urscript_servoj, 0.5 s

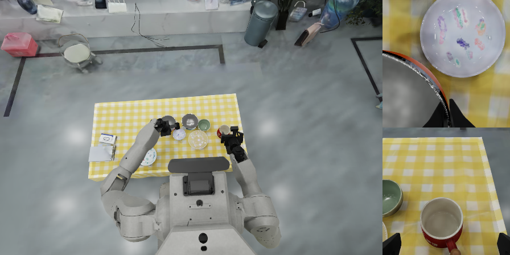R joints 25 -22 4 130 -33 -46 -25, 447 -247 187, 80 0 -59, -1 -100 0, 89. L joints 17 36 -37 -96 -33 35 74, 521 155 60, 10 -25 -96, -99 -9 -8, 6. Camera 55 29 1361, 35 -2 -94, -5 -100 1
servoj([0.4338, -0.3819, 0.0672, 2.2728, -0.5815, -0.8052, -0.4379]) # right
rq_move(2) # right
servoj([0.2993, 0.6287, -0.6378, -1.6825, -0.5758, 0.6085, 1.2894]) # left
rq_move(239) # left

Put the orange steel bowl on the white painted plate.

servoj([0.4348, -0.3840, 0.0619, 2.2743, -0.5844, -0.8069, -0.4353]) # right
servoj([0.2916, 0.6542, -0.6143, -1.7356, -0.5761, 0.6257, 1.3143]) # left
rq_move(255) # left
